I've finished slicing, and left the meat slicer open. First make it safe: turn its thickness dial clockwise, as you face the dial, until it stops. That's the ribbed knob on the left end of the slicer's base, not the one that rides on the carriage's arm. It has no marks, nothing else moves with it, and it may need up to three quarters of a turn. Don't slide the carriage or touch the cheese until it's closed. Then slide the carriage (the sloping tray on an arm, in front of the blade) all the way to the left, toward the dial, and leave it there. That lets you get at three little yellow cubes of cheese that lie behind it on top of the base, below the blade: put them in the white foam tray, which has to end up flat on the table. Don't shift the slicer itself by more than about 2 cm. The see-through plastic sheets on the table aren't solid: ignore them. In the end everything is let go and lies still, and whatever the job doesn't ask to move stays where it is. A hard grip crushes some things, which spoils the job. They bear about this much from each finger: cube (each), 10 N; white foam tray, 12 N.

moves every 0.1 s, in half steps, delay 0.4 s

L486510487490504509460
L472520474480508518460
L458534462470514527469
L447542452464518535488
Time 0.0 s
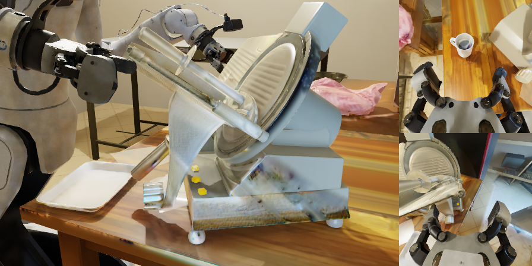C519 R475525382596529497496501400121e363549425 L529552547568558455446498416120e413543581

L445548451461518538500e498492523
L445546451459518538500e501488533
L442554454461518540500
L441554450461520540500
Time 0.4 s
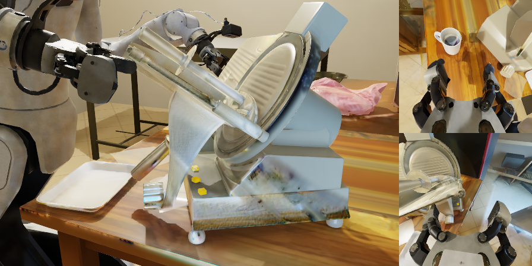C519 R475525382596529497496501400121e363549425 L522556540555558440442476423080e413543581

L442550448461520538500e512490520
L444548447461518538500e517488524
L439554450463520539500
L438552447461520540500
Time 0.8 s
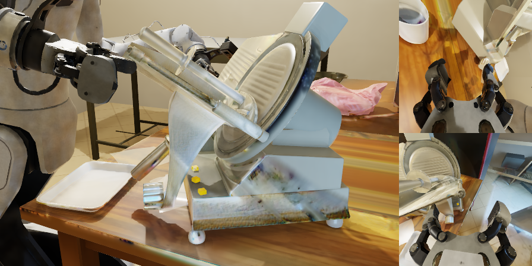C519 R475525382596529497496501400121e363549425 L510564529531548418444440444078e413542584

L449542452464518535500e537498490
L457538456467516532500e540496495
L470532473481510522500
L480522481489506513500
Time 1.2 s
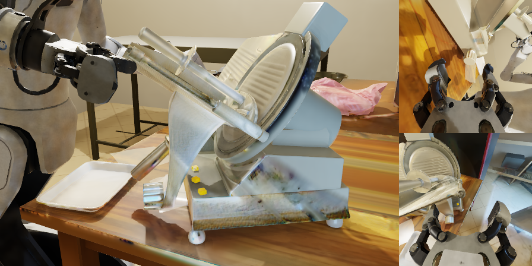C519 R475525382596529497496501400121e363549425 L498573519508527404457414473078e417541586

L491506490493504506500
L497504497e509494510
Le506494515
hold
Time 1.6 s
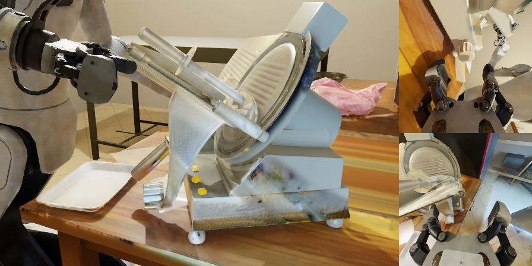C519 R475525382596529497496501400121e363549425 L490579511496507400473404494078e423541583

hold
hold
hold
L500498477
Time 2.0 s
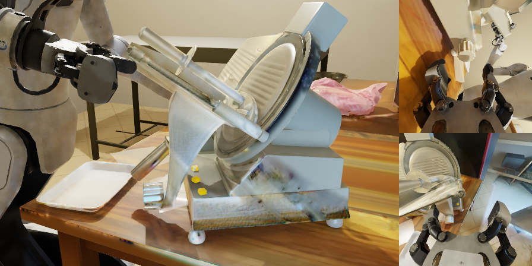C519 R475525382596529497496501400121e363549425 L489579511494505400475403496078e424541584

L499496457
L500494446
L503496451e514494505
L504496455500500500494e519492509
L500502461502502499494
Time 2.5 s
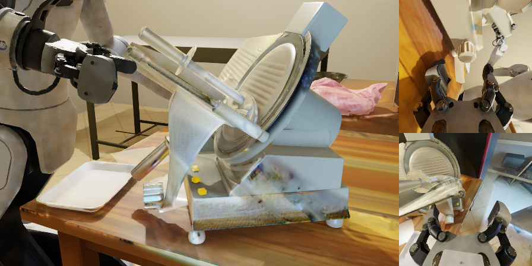C519 R475525382596529497496501400121e363549425 L489580508495506400475403496078e425541583

L499500475500502500488
L499498490500500500488
L500502500500500500488
L498500501500500500488e508492514
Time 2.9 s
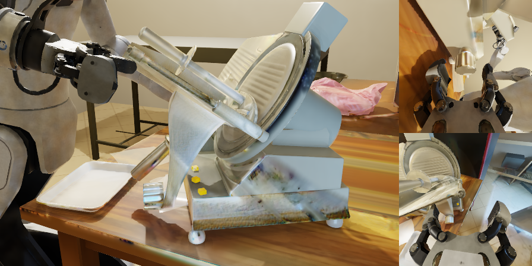C519 R475525382596529497496501400121e363549425 L490579499495506400475403496075e427541582

L498502501503500482488e503492520
L496502499506502463488
L498500499506500455488
L498500499506500453494
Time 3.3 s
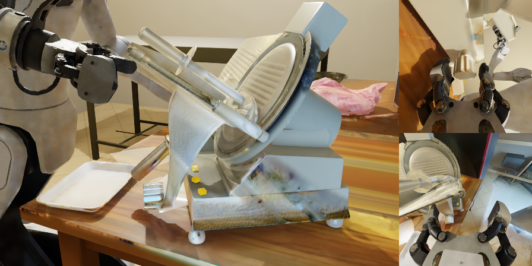C519 R475525382596529497496501400121e363549425 L491579497495505400475403496059e427541581

L498500499505500459494
L498500499503498466494
L498500499502498470504
L498500499503500472500
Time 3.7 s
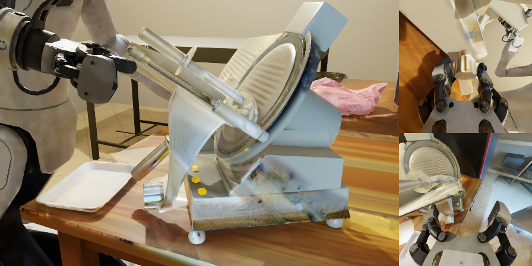C519 R475525382596529497496501400121e363549425 L491579497496511401450414492053e426540584

L498500499505500472500
L498500499504500470500
L498500499504500468500e515472556
L498502499504500464500
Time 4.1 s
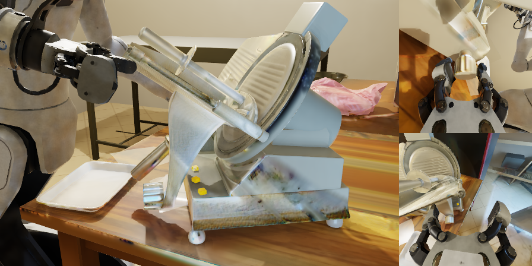C519 R475525382596529497496501400121e363549425 L491579497500515401429430489053e422541584

L498500499506500461500
L498500501506500463500
L498500501504498464500e490494515
L500500500504498462500e496488524
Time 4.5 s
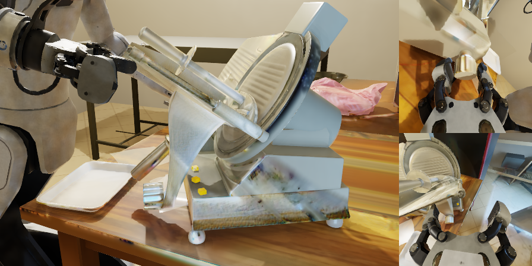C519 R475525382596529497496501400121e363549425 L491579497504518402414450488053e422538590

L498500501506500461500
L498500501506500461500
L498500501505500459500
L500500500505500457500e509478533
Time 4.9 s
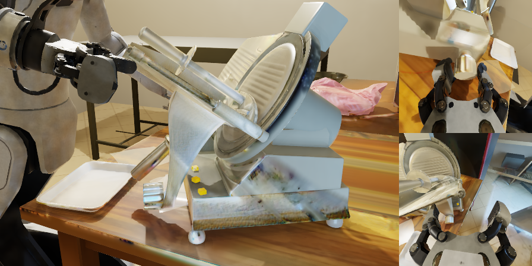C519 R475525382596529497496501400121e363549425 L491579497510520402404477486053e419538592

L500500500506500453500e511478532
L498500501508500446500
L500500500508500440500
L500500500510500437500
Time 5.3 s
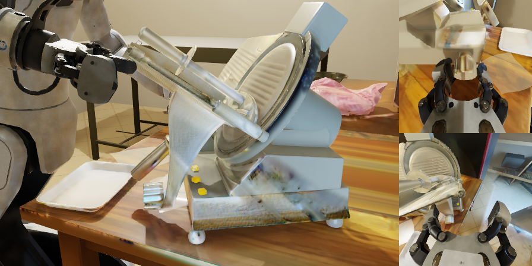C519 R475525382596529497496501400121e363549425 L491579497516520403401507485053e418536595

L500500500511500433500
L499498502510500431500
L499498502508500431500
L499498502508500431500
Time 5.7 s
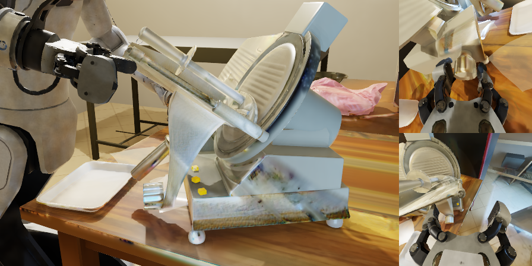C519 R475525382596529497496501400121e363549425 L491579497524518405413547487052e418533599

L499498502506500440500
L498498501507500448500
L498498501503500472500
L498498501500502494500
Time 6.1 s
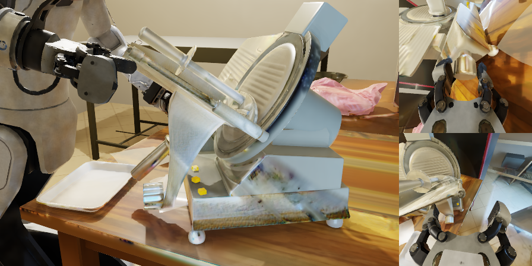C519 R475525382596529497496501400121e363549425 L492579497531512406447585493052e417533600

hold
hold
L499498502498502501524
L499498502498502501524
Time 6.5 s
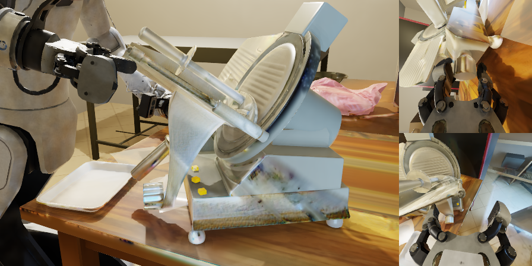C519 R475525382596529497496501400121e363549425 L492579497534506406474597496052e416534598

L498502501500500500518
L498502499
L496502499493500543500
L495502497488502584500
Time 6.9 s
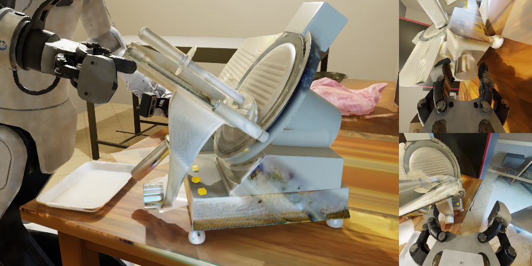C519 R475525382596529497496501400121e363549425 L492579497534505406474597496065e416534598

L496498499485502597500
L500496500485500597500
L502494499485500597500
L504494499485500595500
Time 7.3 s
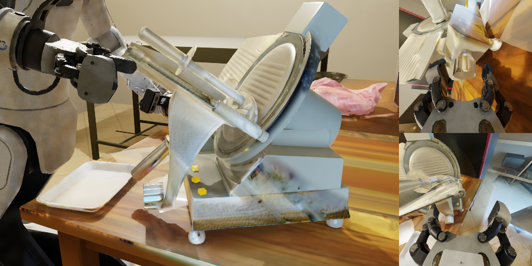C519 R475525382596529497496501400121e363549425 L492580497533510406453588493076e417534599

L504496501485498595500
L504498501485498597500
L504498501485500597500e545498490
L506498500486500599500e570478506
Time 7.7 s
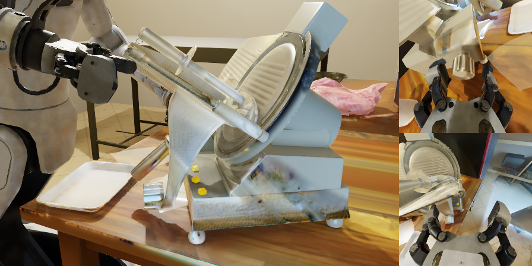C519 R475525382596529497496501400121e363549425 L490580497521520404406533487076e419533599

L501504502486502608500e584468510
L496504501485504620500e585468501
L497504503482504631494e582474488
L497502505481504642494e570484475
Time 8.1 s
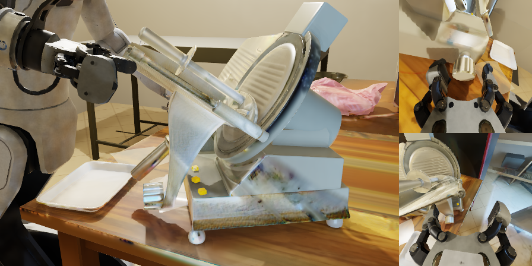C519 R475525382596529497496501400121e363549425 L491579496509518402407466485076e423535595

L497498505484504608488e550492478
L495494505487504572488e530496481
L497494503492504538488e515500488
L500502500498502509488
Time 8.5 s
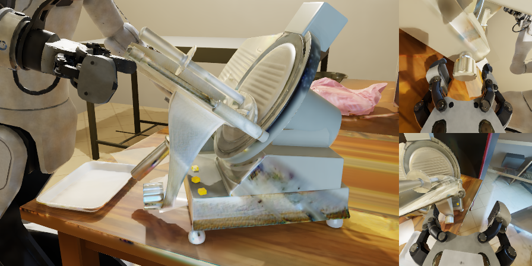C519 R475525382596529497496501400121e363549425 L491579496500513401439421490073e433531596

L501500498503500482488
L501500498504500464488
L500498500506500455488
L500498500506498453494
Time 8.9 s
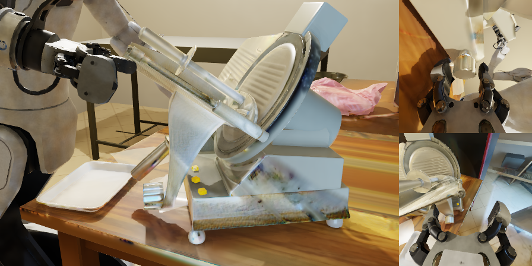C519 R475525382596529497496501400121e363549425 L490579497495505400474403496057e438531593

L500498500505498459494e468514503
L500498500504498468494e470516498
L502498499502498470504
L500498500503500472500
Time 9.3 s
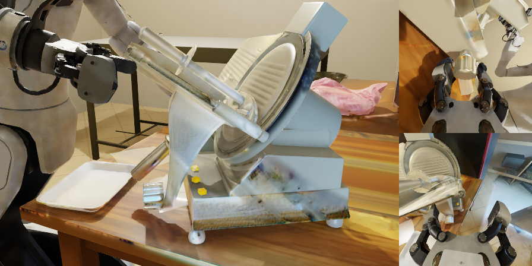C519 R475525382596529497496501400121e363549425 L490579497496511401449414492052e437531595

L500498500502500470500
L500500500500500500500
L500500500500500500500
L500502500502502491500
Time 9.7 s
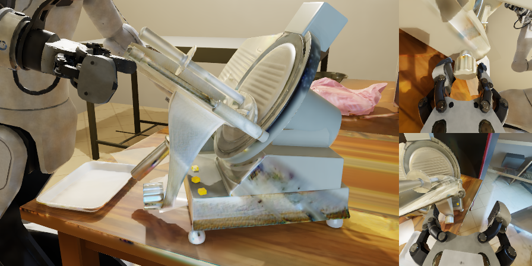C519 R475525382596529497496501400121e363549425 L491580497500515401430430489052e432532595

hold
L500498500500498494500
L500498500501498487500
L500500500500500500500
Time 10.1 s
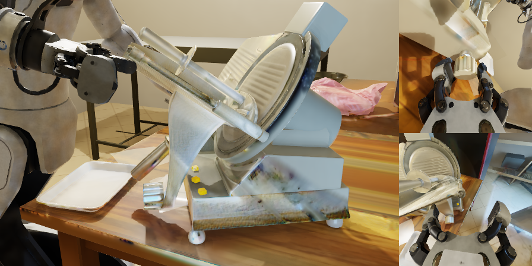C519 R475525382596529497496501400121e363549425 L491580497501516401424435489053e430533595

L500500500500500500500
hold
hold
hold
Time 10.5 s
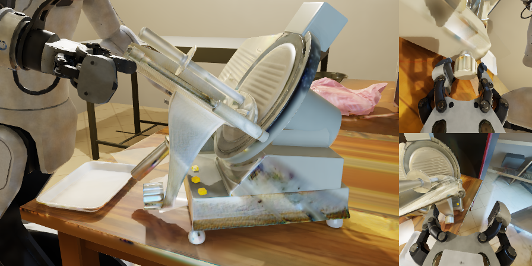C519 R475525382596529497496501400121e363549425 L491580497502517401421439488053e429534595

hold
L500500500500500494500
L500500500503500487500
L500500500500500500500
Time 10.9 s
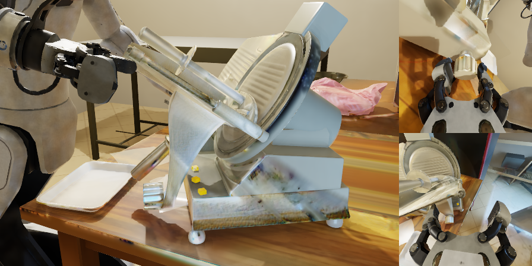C519 R475525382596529497496501400121e363549425 L491580497502517401421440488053e429534595

L500500500500500500500
hold
hold
hold
hold
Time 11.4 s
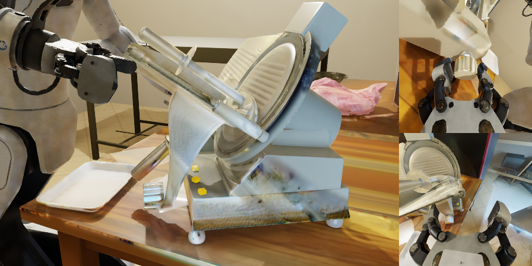C519 R475525382596529497496501400121e363549425 L491580497503517402419443488054e428534595

R490518515503496503500 L500500500500500500531
R482538532506492507500 L500500500500500500531
R468564550511488511460 L500500500500500500523
R461578563514484513460 L500500500500500500506e514488513
